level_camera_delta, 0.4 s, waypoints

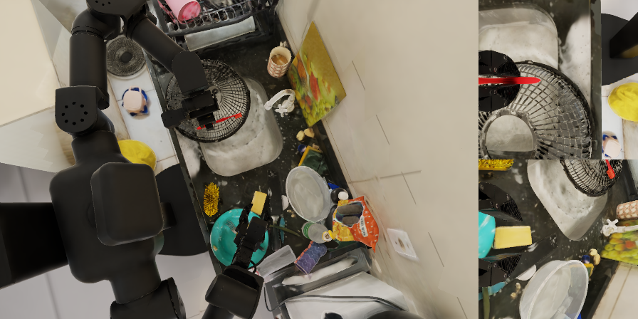R 68 1035 -28, 27 74 61, 91 1 -42, 49. L -111 1041 290, 1 100 0, -33 0 94, 10. Camera 1158, 0 99 15, 100 0 0

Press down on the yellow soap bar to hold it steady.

R502499500500500499501 L432499603499449501490
